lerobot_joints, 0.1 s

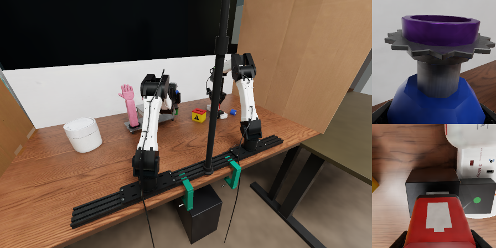R joints -12 121 100 -69 -1 -13, 399 -333 100, 0 0 -100, 2 -100 0, 40. L joints -30 132 78 55 5 -1, 538 -77 179, 82 -58 0, -58 -82 0, 54. Camera -386 284 528, 77 -37 -51, -43 -90 0
{"right_j1.pos": -12.0, "right_j2.pos": 120.8, "right_j3.pos": 100.1, "right_j4.pos": -68.8, "right_j5.pos": -0.7, "right_j6.pos": -13.3, "right_grip.pos": 42, "left_j1.pos": -29.9, "left_j2.pos": 132.0, "left_j3.pos": 77.6, "left_j4.pos": 55.0, "left_j5.pos": 5.4, "left_j6.pos": -0.7, "left_grip.pos": 57}

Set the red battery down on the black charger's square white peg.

{"right_j1.pos": -11.9, "right_j2.pos": 120.8, "right_j3.pos": 99.4, "right_j4.pos": -68.0, "right_j5.pos": -0.7, "right_j6.pos": -13.2, "right_grip.pos": 28, "left_j1.pos": -29.9, "left_j2.pos": 132.0, "left_j3.pos": 77.6, "left_j4.pos": 55.0, "left_j5.pos": 5.4, "left_j6.pos": -0.7, "left_grip.pos": 44}
